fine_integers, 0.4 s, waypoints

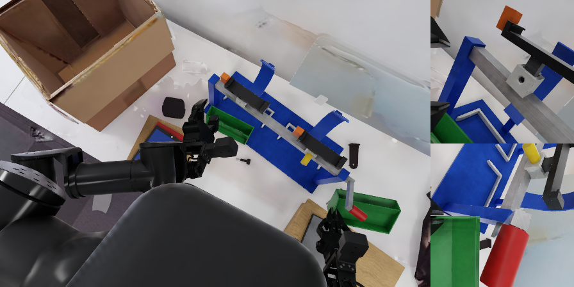R 280 -289 168, 79 17 -59, 28 -95 11, 3. L 381 161 181, 91 17 -37, -20 -62 -76, 63. Camera 159 20 966, 17 9 -98, 47 -88 0
27996,-28909,16836,-27249,-4730,-14103,302,38113,16121,18077,-20356,8299,-12481,6344

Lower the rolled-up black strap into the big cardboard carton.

23950,-22390,18345,-27969,-2597,-15172,0,38098,18575,16336,-22373,6457,-11711,6923
